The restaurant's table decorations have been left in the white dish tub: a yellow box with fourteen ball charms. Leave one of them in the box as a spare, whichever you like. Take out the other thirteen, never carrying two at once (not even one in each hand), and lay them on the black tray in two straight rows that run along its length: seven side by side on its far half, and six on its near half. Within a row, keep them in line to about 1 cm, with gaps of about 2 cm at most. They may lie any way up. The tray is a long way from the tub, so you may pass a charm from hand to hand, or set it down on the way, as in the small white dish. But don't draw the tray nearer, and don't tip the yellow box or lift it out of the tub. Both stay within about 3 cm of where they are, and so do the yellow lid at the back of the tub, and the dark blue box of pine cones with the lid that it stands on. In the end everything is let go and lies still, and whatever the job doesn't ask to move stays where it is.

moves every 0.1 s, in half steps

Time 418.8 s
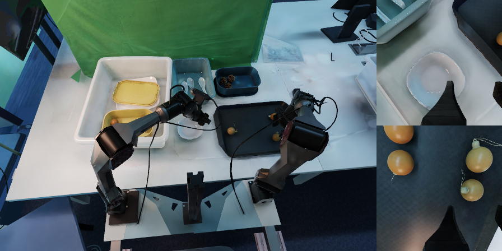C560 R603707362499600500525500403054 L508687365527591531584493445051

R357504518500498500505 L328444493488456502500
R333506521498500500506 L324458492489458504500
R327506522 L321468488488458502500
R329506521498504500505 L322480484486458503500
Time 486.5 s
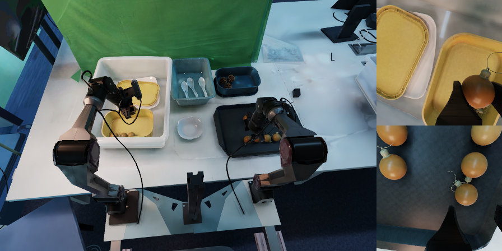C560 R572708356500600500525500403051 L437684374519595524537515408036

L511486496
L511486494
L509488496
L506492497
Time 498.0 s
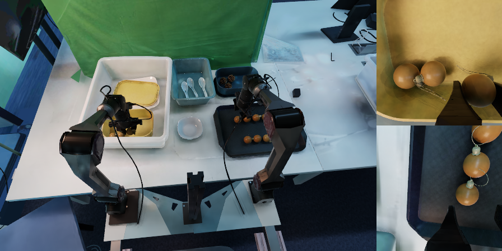C560 R563708385500600501526501403052 L431710360501600498599499510036

R502494489 L524368518526550489490
R502494489 L538378528536566487490
R502494491 L549384536540570486490
R503496493 L547404532534558488490
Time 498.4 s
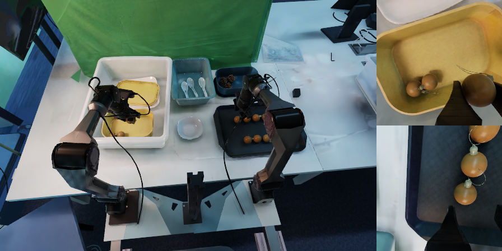C560 R563708385500600500526500403052 L435690366509598516596495474036

R501496496 L539420525528546489490
L527448511517526493490
L517468503509514494490
L510478498504506497490
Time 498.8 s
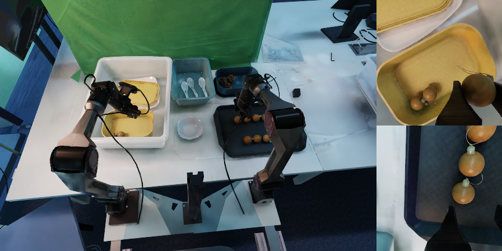C560 R563707384500600499525500403052 L438685368515596522591495459036

L508480499
L508480499
L506482499
L506486499
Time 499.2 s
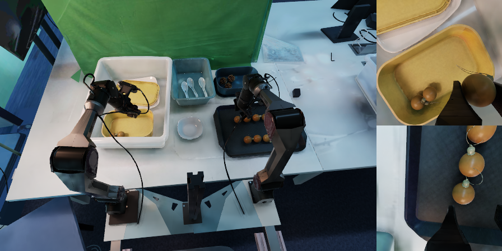C560 R563707384500600500525500403052 L439683368516596522591495458036

L504490499
L502494500
hold
hold
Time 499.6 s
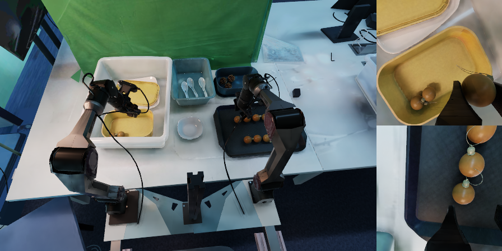C560 R563707384500600500525500403052 L439682368516596522591494458036

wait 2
R518494501 L524494498502502500490
R537488501504500501500 L546488494506506499490
R586488502 L592478489508514497490
R627494503 L624472487508518497490
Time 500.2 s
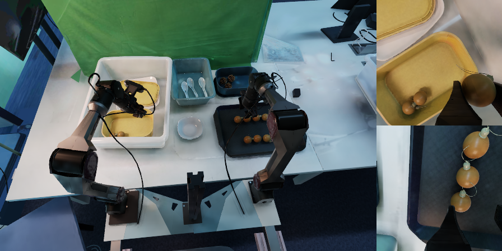C560 R572705385500600502525502403052 L449680366519595523588494452036

R651504501 L648474487508522497490
R657508500500498500500 L654480486506522499490
R657508502502496500500 L656498485504522499490
R658508506504496499500 L656514485504522501490
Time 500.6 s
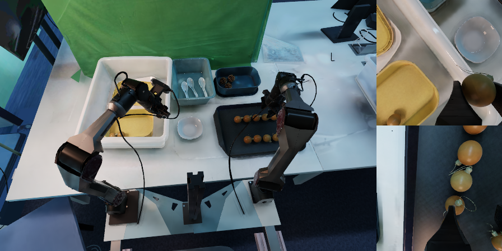C560 R595704385501600503524502403052 L472675363525594524580494441036

R656508506506498497500 L656530487506522501490
R654510506508498497500 L659538491508522499490
R621510504506498497500 L657550491509522496490
R591510506506498499500 L657558491509524496490
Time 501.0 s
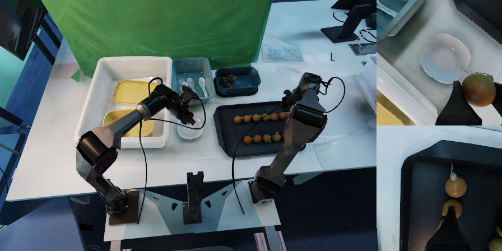C560 R622705386504600506525505403052 L501681359529593522569495428036

R548508505 L655562492509524496490
R521508506 L657564491509524496490
R507508505 L657566489509524496490
R503508506 L656566487509524496490
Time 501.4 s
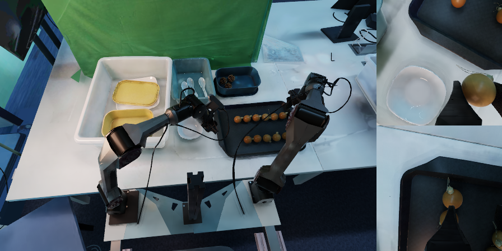C560 R626705386505600507526505404052 L526691356534592520557497418036

R503508504 L656566487509524496490
R503508504 L654566486511524496490
R503506504 L644580486509522496490
R500504502 L632594486508520499490
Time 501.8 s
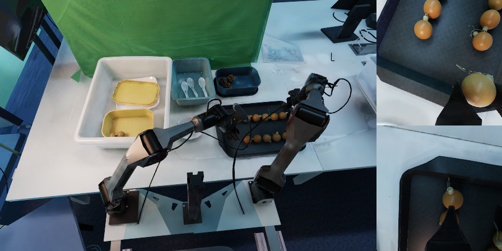C560 R626706386504600507526505404052 L549701354539590519547498412036

L588596490506514501490
L548590493505508503490
L520558498
L513526506
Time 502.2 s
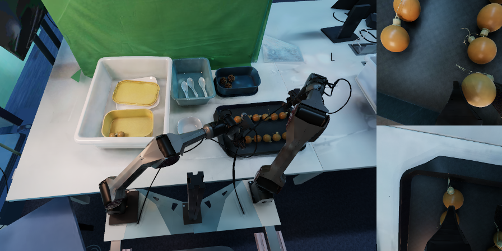C560 R626706386503600507526506404052 L559715352538591517542500409036

L511508504
L509504504
L509504502
L509506502
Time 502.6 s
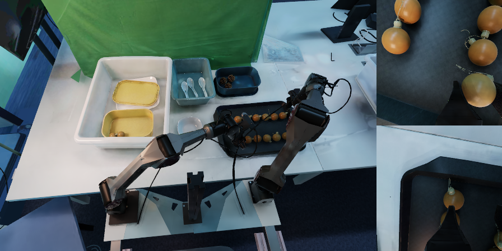C560 R627706386503600507526506404052 L559715353539590518542500409036

L506506501
L504506499
L502504500
hold
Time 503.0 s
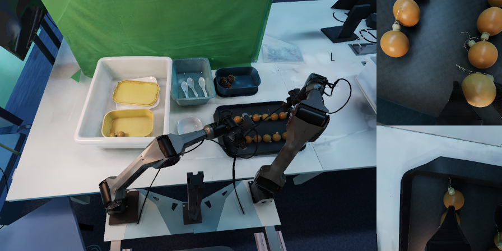C560 R627706386503600507526506404052 L560716353540590519541501409036

hold
hold
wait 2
L500512498
L499526496
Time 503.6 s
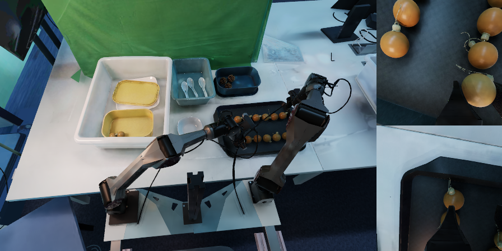C560 R627706386503600507526506404052 L560716353540590519541501409036

L499532496
L497536496
L495526497498498502515
L496518499498498500515
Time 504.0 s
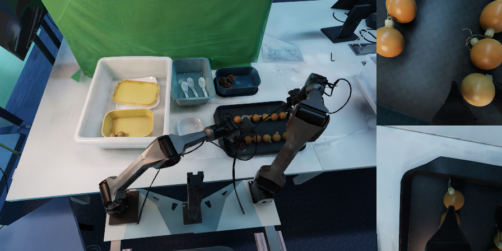C560 R627706386503600507526506404052 L561720353540589520541502409045

L495510497498498500509
L495508497
L496506499
L496504499
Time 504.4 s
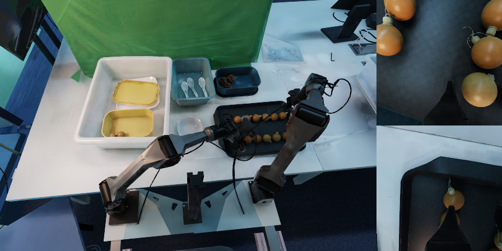C560 R627706386503600507526506404052 L561721353540589520541502409049

L496502499
hold
L493474497
L489446496
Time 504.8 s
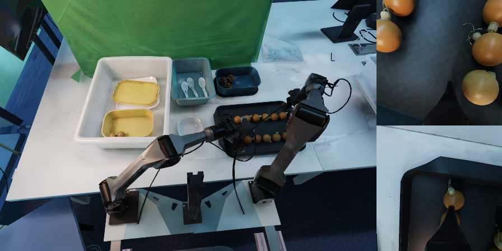C560 R627706386503600507526506404052 L560720352540590519542501409049

L455408498496492503500
L422384496491484508500
L379394504486474513500
L350414513484468515500
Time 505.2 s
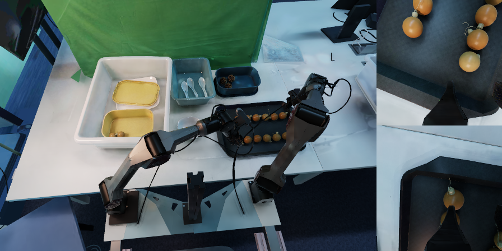C560 R627706386503600507526506404052 L551704351537591519547499412049

L335434518483464517500
L330442517483464517500
L332442515484464513500
L332442513486466511500
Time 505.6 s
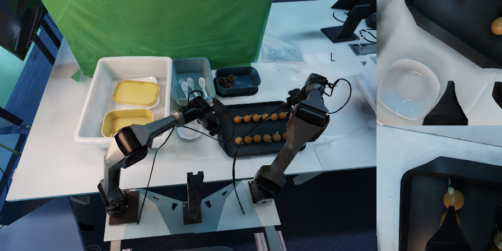C560 R627706386503600507526506404052 L522691355525595518566497425049

L333442512491466504500
L335444510494466499500
L333452508498464498500
L333460508498464500500
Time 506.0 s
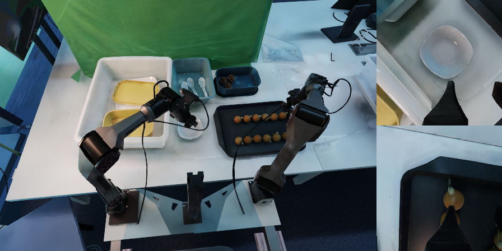C560 R627706386503600507526506404052 L494682358522595522580496440049

L330474507498466502500
L328484505499466504500
L328494503499468508500
L328498503498468511500
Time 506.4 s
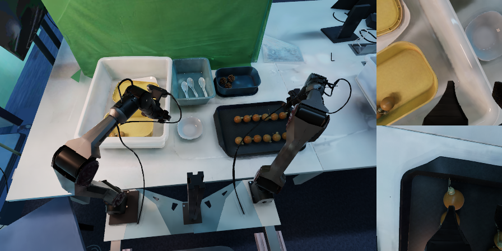C560 R627706386503600507526506404052 L470678360516595527590497456049

L330504503498468513500
L328508503497468515500
L338536501487470519500
L345564498475470521500
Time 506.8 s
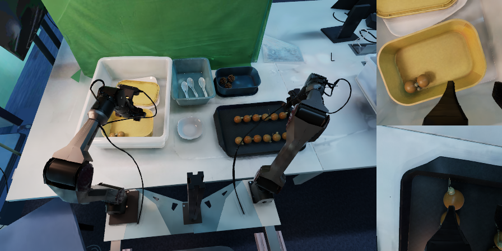C560 R627706386503600507526506404052 L439681362503596527597503478049

L377604494459470520500
L405638493446470516500
L437628489449478511500
L457604488459486508500
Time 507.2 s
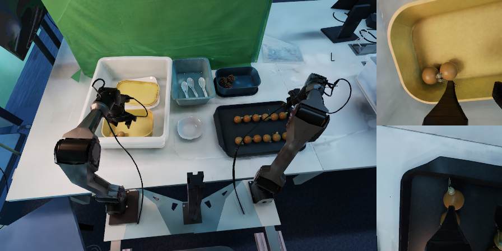C560 R627706386503600507526506404052 L425699362493600503599508491049

L475558488474494505500
L486528490486498503500
L491510494492498501500
L491508496
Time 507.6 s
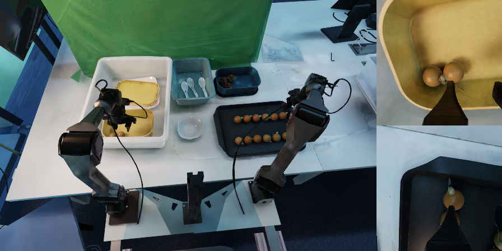C560 R627706386503600507526506404052 L423704362492600497599508492049

L493506493
L493506495
L495504497
L495502497
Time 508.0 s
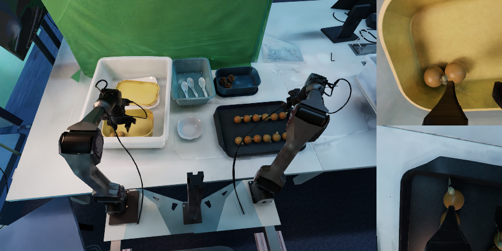C560 R627706386503600507526506404052 L423705362491600496599508492049

hold
hold
hold
hold
